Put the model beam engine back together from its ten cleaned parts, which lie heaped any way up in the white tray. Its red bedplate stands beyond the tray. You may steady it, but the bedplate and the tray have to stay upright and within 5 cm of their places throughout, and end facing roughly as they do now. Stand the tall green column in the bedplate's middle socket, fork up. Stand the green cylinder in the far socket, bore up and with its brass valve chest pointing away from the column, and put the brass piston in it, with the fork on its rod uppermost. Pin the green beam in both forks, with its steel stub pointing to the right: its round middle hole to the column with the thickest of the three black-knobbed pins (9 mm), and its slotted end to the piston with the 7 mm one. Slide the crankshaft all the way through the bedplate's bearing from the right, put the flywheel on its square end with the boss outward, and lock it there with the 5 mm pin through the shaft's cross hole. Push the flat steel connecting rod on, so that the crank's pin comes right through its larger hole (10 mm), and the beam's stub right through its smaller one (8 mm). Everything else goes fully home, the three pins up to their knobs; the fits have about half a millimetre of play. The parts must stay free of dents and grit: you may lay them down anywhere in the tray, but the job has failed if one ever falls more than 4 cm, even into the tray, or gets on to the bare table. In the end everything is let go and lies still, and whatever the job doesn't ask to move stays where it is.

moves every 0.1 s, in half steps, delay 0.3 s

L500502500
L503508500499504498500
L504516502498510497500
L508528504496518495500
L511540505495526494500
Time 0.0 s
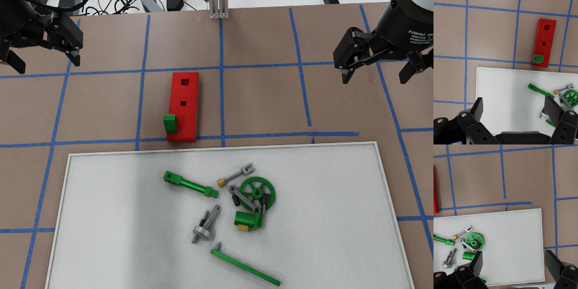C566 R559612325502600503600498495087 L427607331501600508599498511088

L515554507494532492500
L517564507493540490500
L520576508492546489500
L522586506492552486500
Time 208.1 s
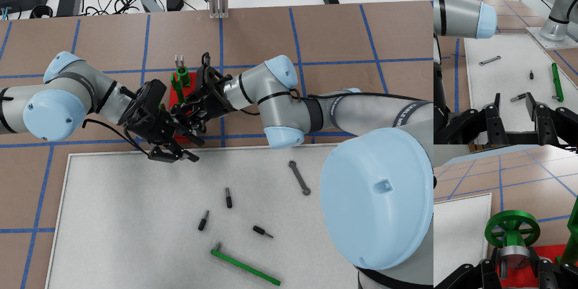C566 R464684348417555494503514599046 L491669309573559467468487406040

L599592360518524514500
L577574381515518511500
L555552409513514508500
L534534441508508504500
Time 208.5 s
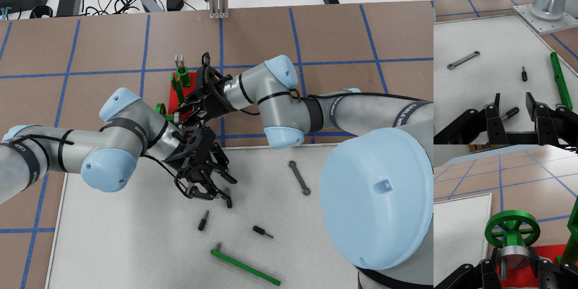C566 R464684348417555494503514599046 L505681293565567464459491409040

L520518466504506502500
L510510483
L504504492
L502502496
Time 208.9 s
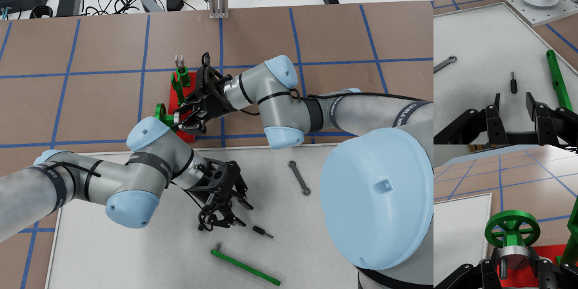C566 R464684348417555494503514599046 L511687283561570464454494411040

hold
hold
hold
hold
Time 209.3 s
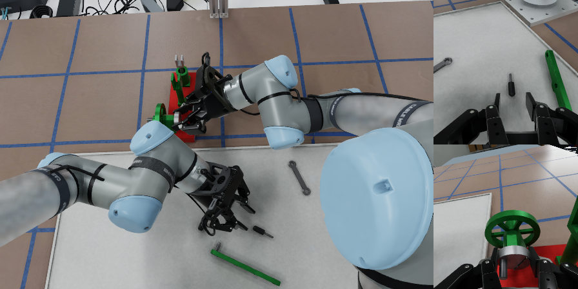C566 R464684348417555494503515599046 L512688282561570463453494412040

hold
L505508496501498502489
L511512495501498502489
L516518491501498502489
L517520490
L517520490
L515516489
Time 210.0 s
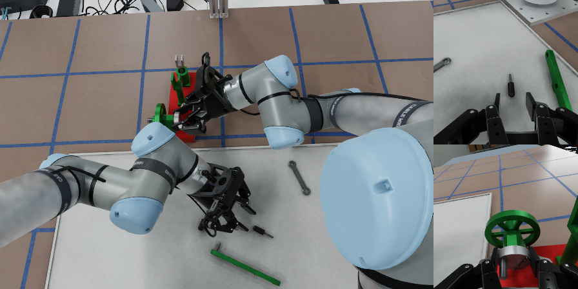C566 R464684348417555494503515599046 L513689281560571464454494411030

L514514492
L513514493
L513512493
L511512495
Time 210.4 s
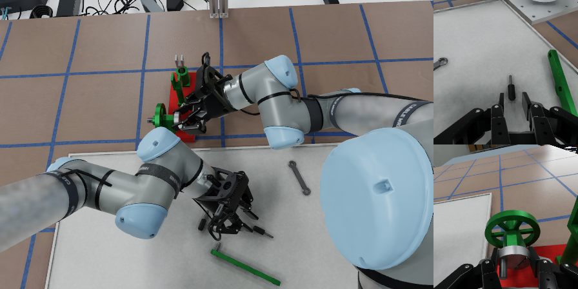C566 R464684348417555494503515599046 L514691280560571464454494411029

L511510495
L509510496
L509508496
L508508497
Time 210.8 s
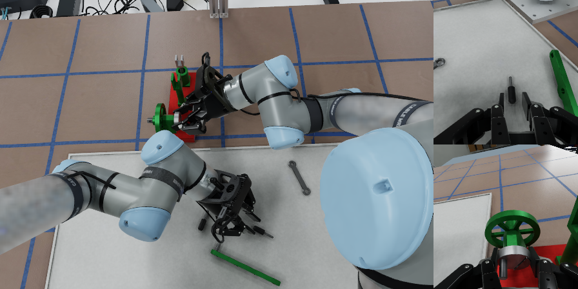C566 R464684348417555494503515599046 L516693279560571464454494411029

L508506497
L506506495
L505506496
L505506496
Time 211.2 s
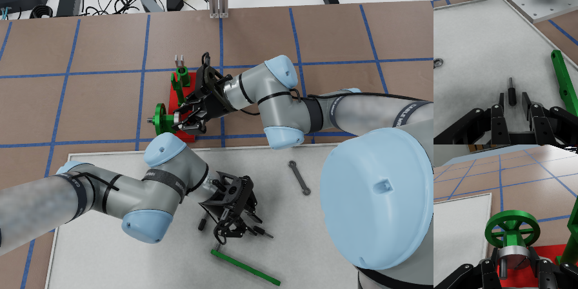C566 R464684348417555494503515599046 L517694279560571464454494411029

L506506498
L506504498
L506504498
L506504498
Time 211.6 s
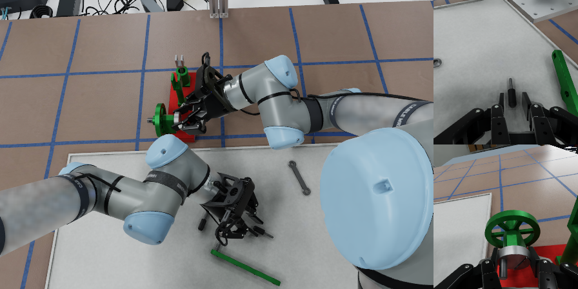C566 R464684348417555494503515599046 L517695278560571464454494411029

L506504498
L506504498
L506506498
L506504498
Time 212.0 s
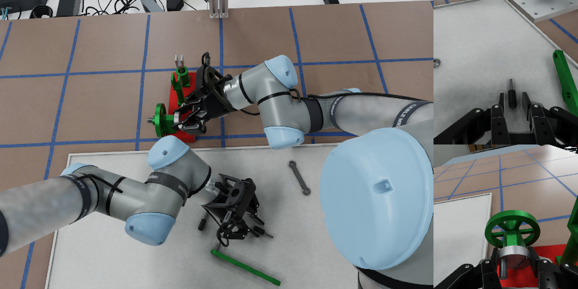C566 R464684348417555494503515599046 L518695278560571464454494411029

L503502498
hold
hold
hold
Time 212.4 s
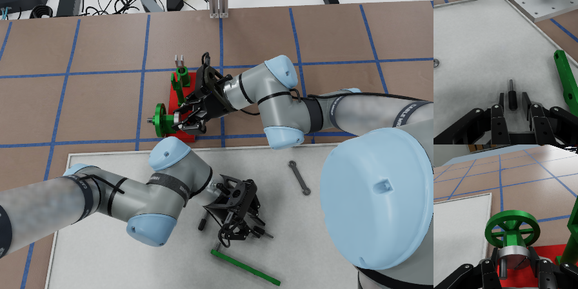C566 R464684348417555494503515599046 L518696278560571464454494411029

hold
L501500502500500500471
L501500502500500500471
L501500502500500500471
hold
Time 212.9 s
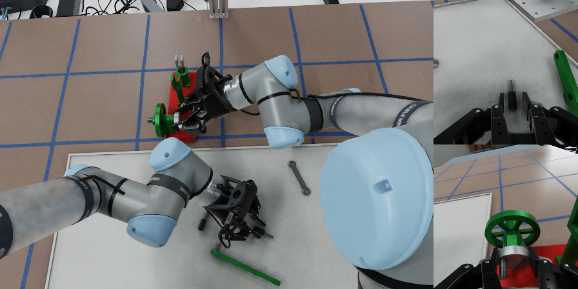C566 R464684348417555494503515599046 L518696278560571464454494411029

L501500502502500499484
L500500500502500499488
L500500500500500500488
L499500498500500500488
